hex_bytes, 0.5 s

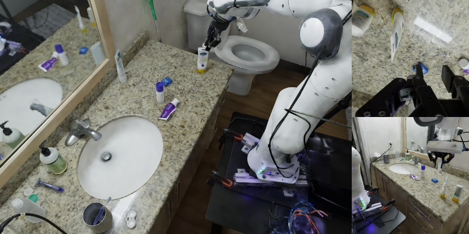R 150 782 968, -33 94 -4, 6 -2 -100, 33. Camera 1000, 0 81 58, 100 0 0

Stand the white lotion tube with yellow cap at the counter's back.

8E268A7CB8087DE821A0C
